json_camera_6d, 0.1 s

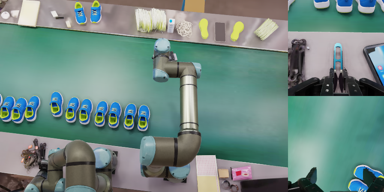R 84 -136 1572, 0 32 95, 23 92 -31, 87. L -532 391 1649, 6 -28 96, 99 11 -3, 18. Camera 1714, 0 -32 -95
{"right": {"position": [0.084, -0.136, 1.572], "rotation": [0.973, -0.221, 0.074, 0.232, 0.922, -0.310], "gripper": 0.087}, "left": {"position": [-0.532, 0.391, 1.649], "rotation": [0.099, -0.954, -0.283, 0.993, 0.113, -0.034], "gripper": 0.018}}

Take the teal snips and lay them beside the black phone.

{"right": {"position": [0.084, -0.136, 1.572], "rotation": [0.972, -0.221, 0.074, 0.233, 0.922, -0.309], "gripper": 0.087}, "left": {"position": [-0.533, 0.393, 1.655], "rotation": [0.098, -0.954, -0.283, 0.993, 0.112, -0.036], "gripper": 0.000}}
